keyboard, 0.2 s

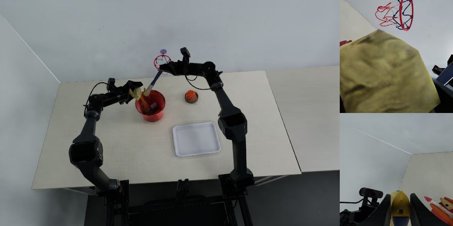R -45 731 638, -93 24 29, 34 87 37, 20. L -183 809 564, 69 42 59, 45 -89 10, 85. Camera 1071, -2 88 47, 100 2 0

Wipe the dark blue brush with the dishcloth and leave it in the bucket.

R> x10 L> r1 s2 x15
